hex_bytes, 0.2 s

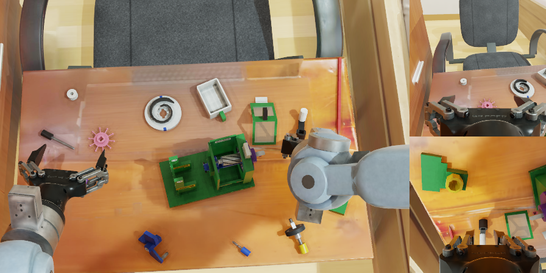R 186 1042 334, 7 88 48, -99 0 15, 35. L -227 968 294, 9 60 79, 99 -2 -10, 104. Camera 1099, 0 95 31, 100 0 0

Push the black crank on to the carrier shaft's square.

7FA80080F800800800A9D800800800800800800000
